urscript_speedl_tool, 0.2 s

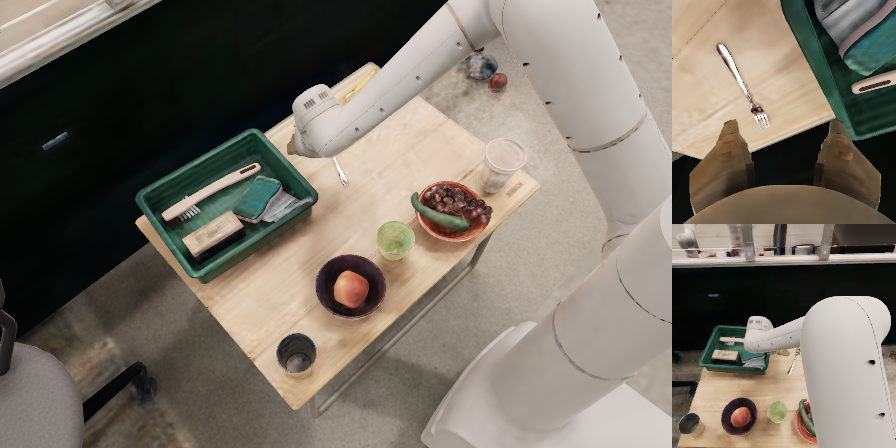R -50 966 774, -13 87 48, -99 -7 -14, 90. Camera 1088, 0 86 51, 100 0 0

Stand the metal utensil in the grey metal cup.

speedl(in_tool([-0.033, -0.171, 0.129, -0.22, -0.32, -0.72]), a=5)
rq_move(90)
